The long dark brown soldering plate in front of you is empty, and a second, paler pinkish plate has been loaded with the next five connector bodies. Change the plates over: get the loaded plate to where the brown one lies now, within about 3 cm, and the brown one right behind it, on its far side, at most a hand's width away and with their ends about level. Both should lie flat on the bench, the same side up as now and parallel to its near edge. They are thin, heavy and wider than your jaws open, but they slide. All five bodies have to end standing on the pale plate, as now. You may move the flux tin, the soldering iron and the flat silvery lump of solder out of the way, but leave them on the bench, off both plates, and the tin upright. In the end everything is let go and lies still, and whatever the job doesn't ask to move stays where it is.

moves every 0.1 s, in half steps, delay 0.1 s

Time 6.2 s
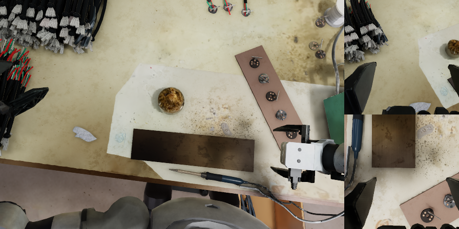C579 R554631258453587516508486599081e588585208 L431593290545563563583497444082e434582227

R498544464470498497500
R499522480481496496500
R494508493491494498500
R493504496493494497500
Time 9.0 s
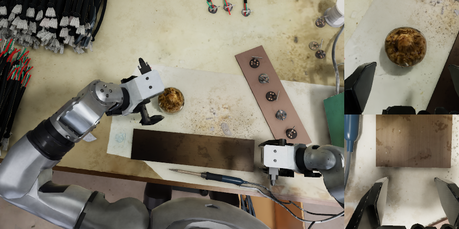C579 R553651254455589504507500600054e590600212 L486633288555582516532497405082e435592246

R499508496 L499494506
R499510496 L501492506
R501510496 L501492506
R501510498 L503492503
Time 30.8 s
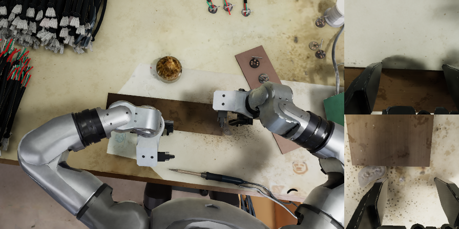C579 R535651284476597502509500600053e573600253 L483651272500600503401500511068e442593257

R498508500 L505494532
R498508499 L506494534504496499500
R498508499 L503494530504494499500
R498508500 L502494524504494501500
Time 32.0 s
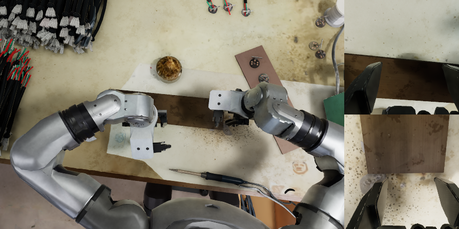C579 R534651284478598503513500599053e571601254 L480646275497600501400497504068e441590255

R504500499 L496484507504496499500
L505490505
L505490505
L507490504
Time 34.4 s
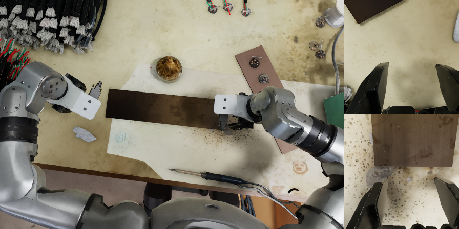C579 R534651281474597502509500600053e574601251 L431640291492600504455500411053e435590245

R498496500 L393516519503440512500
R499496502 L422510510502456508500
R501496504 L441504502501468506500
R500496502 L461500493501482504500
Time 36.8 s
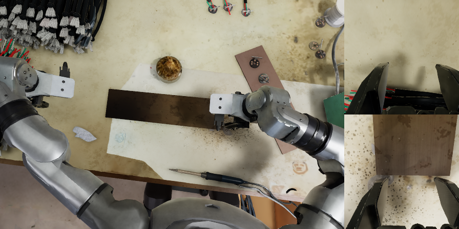C579 R532651282473596502509500600053e573601253 L412643295485599501492500400053e441597257

R476500504
R474502502499498504500
R473504500
R474502502
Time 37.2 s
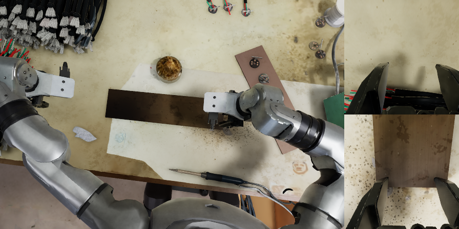C579 R527650283471596502508500600053e570602255 L412643295485599501492500400053e441597257

R474502502499500502500
R476502502
R476502502501500504500
R474502502
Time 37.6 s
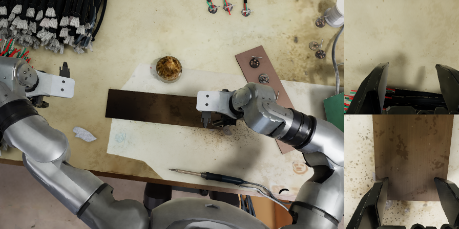C579 R523650283470595502508500600053e567603257 L412643295485599501492500400053e441597257

R471502501
R474504502499500502500
R476502502
R476502502499500504500
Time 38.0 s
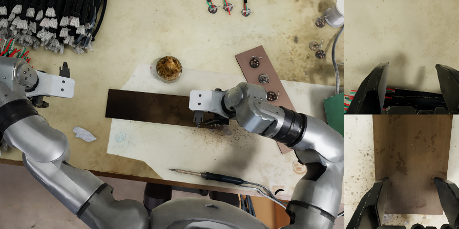C579 R518650284468595503508500600053e564604258 L412643295485599501492500400053e441597257

R474502502
R474502502
R474502502500500502500
R474502502
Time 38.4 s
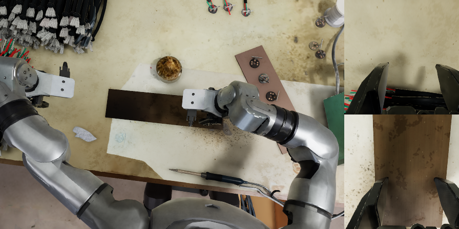C579 R514650284466594503508500600053e560605260 L412643295485599502492500400053e441597257

R474502502499500504500
R474502504
R474502504
R474502502500498502500
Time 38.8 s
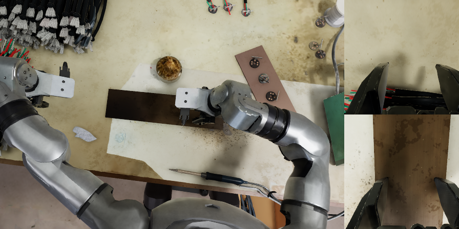C579 R509650285465593502508501600053e557605261 L412643295485599502492500400053e441597257

R474502502
R474502504501500504500
R474502504
R474502504501500504500
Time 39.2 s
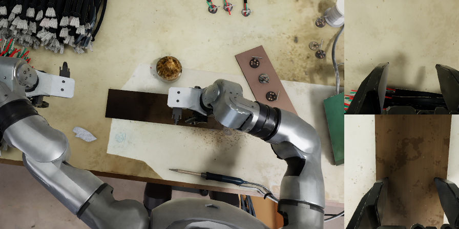C579 R505650285463593502508501600053e553606262 L412643295485599502492500400053e441597257

R474502504
R475502506503498503500
R475502506
R475502506
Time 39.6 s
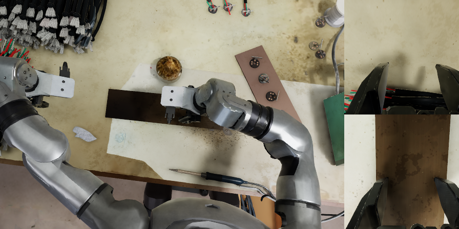C579 R501650286461592502508501600053e550606262 L412643295485599502492500400053e441597257

R484496504
R495490503
R506462501
R514438499
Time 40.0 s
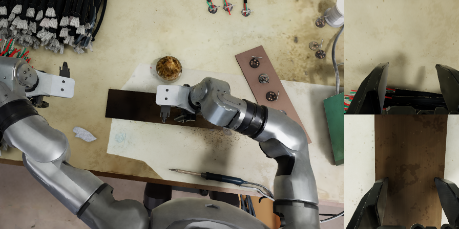C579 R498649287460592503508500600053e548605263 L412643295485599502492500400053e441597257

R509454494
R500482492
R496500493
R497500497
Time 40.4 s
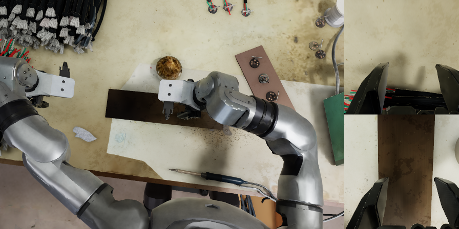C579 R500642287461592504508499600053e550601263 L412643295485599502492500400053e441597257

hold
R497500497
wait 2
R524504496499500494500
R550506493499500488500
R600514487498502474500
R633520479496502464500
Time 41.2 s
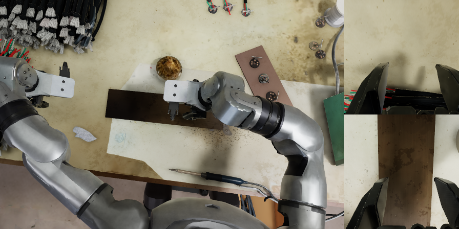C579 R506642286465593504509499600053e553600262 L412643295485599502492500400053e441597257

R642522477495502462500
R631522473494500464500
R588532480494498475500
R555544489496498482500
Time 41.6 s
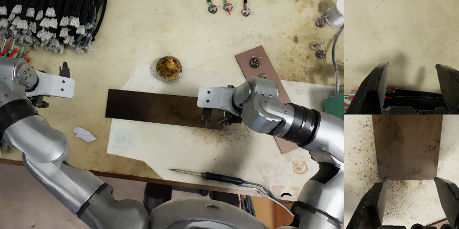C579 R529644283485599502511500599053e565595258 L412643295485599502492500400053e441597257

R524542496500498492500
R515534501
R507520504
R505510505
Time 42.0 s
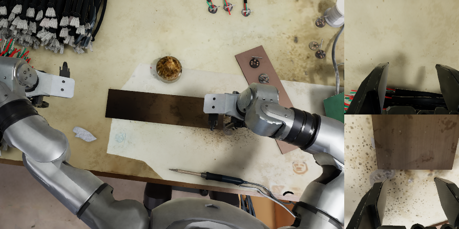C579 R533650281489599500510501600053e568597257 L412643295485599502492500400053e441597257

R505506503
R505506503
R505506503
R505506503
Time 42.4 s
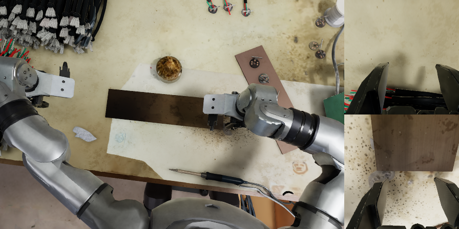C579 R533651281489599500509501600053e568597257 L412643295485599502492500400053e441597257

R504504501
R502502501
R502502500
hold
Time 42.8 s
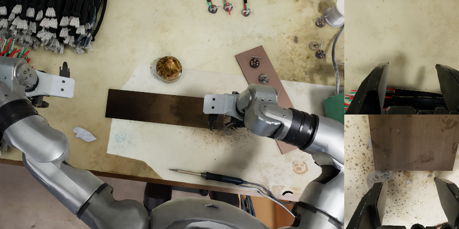C579 R534651282490599501509500600053e568598257 L412643295485599502492500400053e441597257

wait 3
R498498500
R496496501
R490496502
R486496501
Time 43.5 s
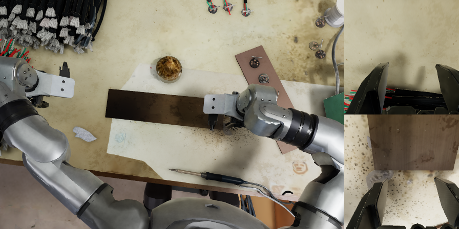C579 R533651281490600500510501600053e567598257 L412643295485599502492500400053e441597257

R482496502
R480496503
R476496504500498502500
R474496504
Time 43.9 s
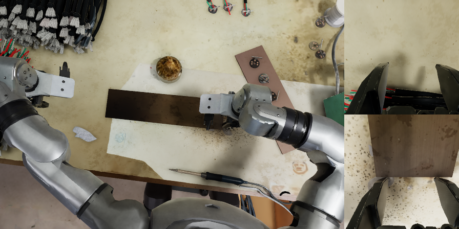C579 R531651282491600500510501599053e565598258 L412643295485599502492500400053e441597257

R470496503501496504500
R470496503
R470496503
R468496503
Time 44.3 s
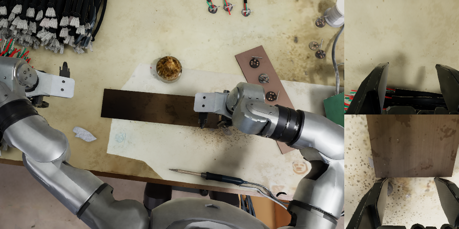C579 R528651282491600501511500599053e563599260 L412643295485599502492500400053e441597257

R467496501
R467496501499496504500
R470496503
R468496503
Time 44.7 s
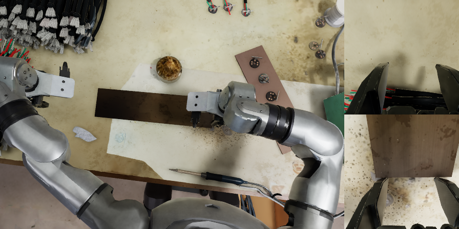C579 R524651283490600501510500599053e558599261 L412643295485599502492500400053e441597257

R467496501
R467496501e479488507
R469496501e479488507
R469498499499496504500
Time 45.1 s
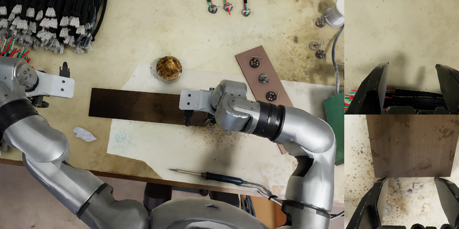C579 R519651284490599501509500600053e555599262 L412643295485599502492500400053e441597257

R471500499
R469498497
R469496499
R469496499
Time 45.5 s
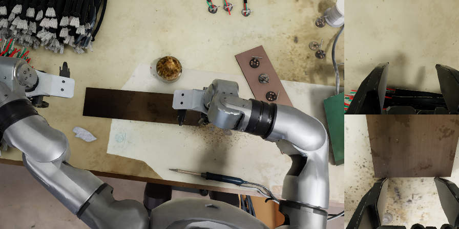C579 R515651285489599501509500600053e551598263 L412643295485599502492500400053e441597257

R469496499
R467496501499498504500
R467496501499496504500
R467496501499496506500
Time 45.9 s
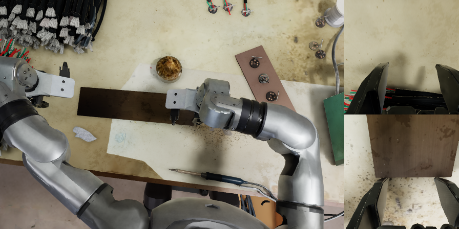C579 R512651285489599501509500600053e548598264 L412643295485599502492500400053e441597257

R469496501501496504500
R469496501e476486502
R467496501e476486502
R469498497497496505500
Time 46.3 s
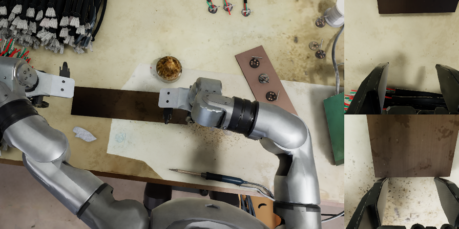C579 R507651286488599502509499600053e543598264 L412643295485599502492500400053e441597257

R469500497497496505500
R469498497
R469498499
R471498501
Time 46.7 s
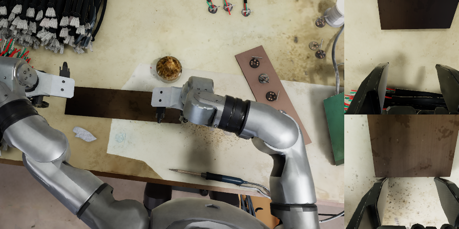C579 R502651286486599502508499600053e539597264 L412643295485599502492500400053e441597257

R471498501
R473498500
R484490500
R494484499
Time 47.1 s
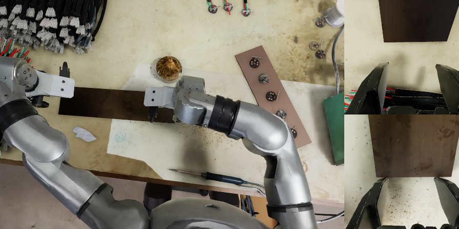C579 R498651286486599501508500600053e535597264 L412643295485599502492500400053e441597257

R506458499
R516436498
R511450493
R502480489
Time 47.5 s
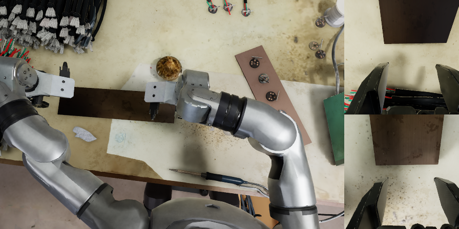C579 R500645288486599503508498600053e537592264 L412643295485599502492500400053e441597257

R498496490
R497496495
R497496497
R497496497
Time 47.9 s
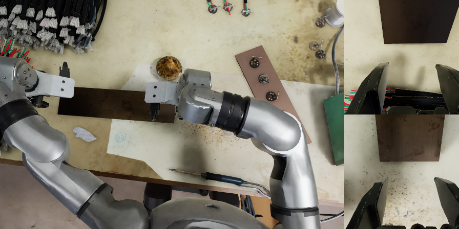C579 R500642287486599502507499600053e537591264 L412643295485599502492500400053e441597257

R497496497
hold
hold
hold
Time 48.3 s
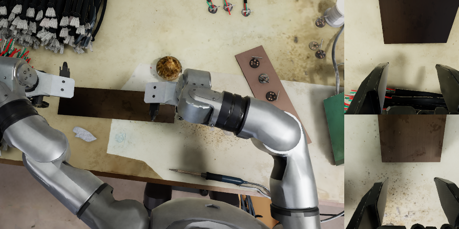C579 R500642286486599501507500600053e538590264 L412643295485599502492500400053e441597257

hold
R522492505500496500527
R542484513501492496527
R583472522502484489516
R613466525503476485500
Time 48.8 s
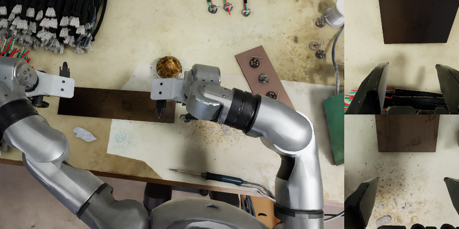C579 R505639288486599501505500600077e542588263 L412643295485599502492500400053e441597257

R642474535504472481500
R647488533503468479500
R652502536503466477500
R657506537503466477500
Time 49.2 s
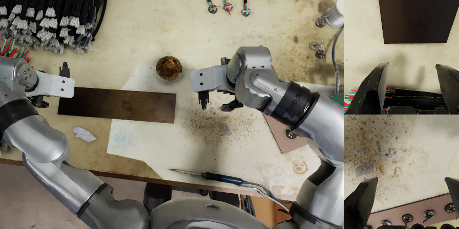C579 R526634293493600501494498600078e556582260 L412643295485599502492500400053e441597257

R661512538501468477500
R663510540503468477500
R655510538503470477500
R648506535501472479500
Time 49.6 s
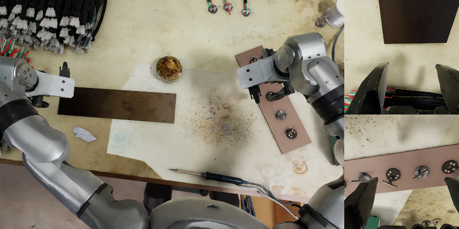C579 R557635301505600504473498596078e567584256 L412643295485599502492500400053e441597257

R613526525500480484500
R584544515501486487500
R548560505500494492500
R527568502501498494500
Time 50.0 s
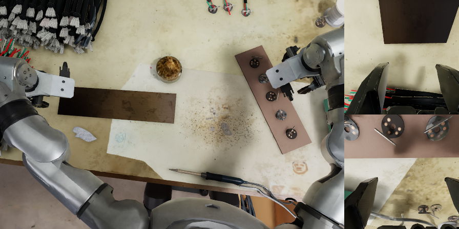C579 R573639305512599505463500593078e566590258 L412643295485599502492500400053e441597257

R516556498
R512542497
R512530499
R512528497
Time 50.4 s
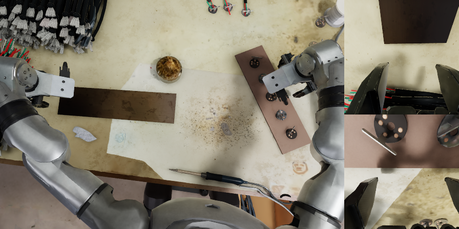C579 R575649305512599506461500592078e564596259 L412643295485599502492500400053e441597257

R514518497
R513508495
R511506495
R509506494497500495500
